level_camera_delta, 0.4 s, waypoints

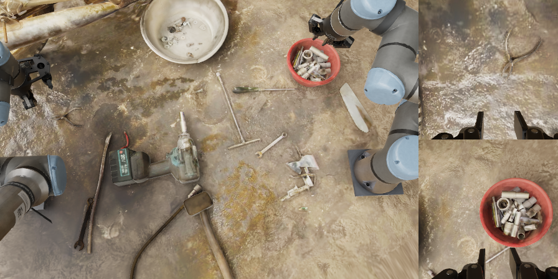R 339 850 573, -2 95 32, 85 19 -49, 30. L -552 949 429, -21 97 9, 43 18 -88, 36. Camera 1150, 1 96 29, 100 -1 0

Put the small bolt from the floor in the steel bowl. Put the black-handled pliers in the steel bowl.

R352585484488534510499 L519619503478544505501
